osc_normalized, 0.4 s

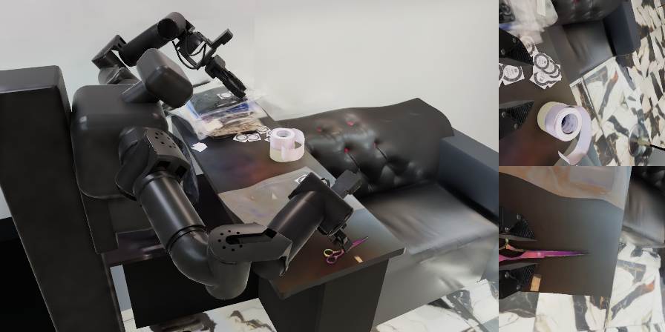R 482 -274 33, 51 17 -84, 30 -95 -1, 30. L 403 398 211, 66 -24 -71, -34 -94 0, 45. Camera -24 -1018 844, 26 80 -54, 95 -30 0

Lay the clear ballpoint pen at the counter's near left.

[-0.355, 0.081, 0.187, -0.029, 0.032, 0.448, 0.42, 0.000, 0.000, 0.000, 0.000, 0.000, 0.000, 0.12]
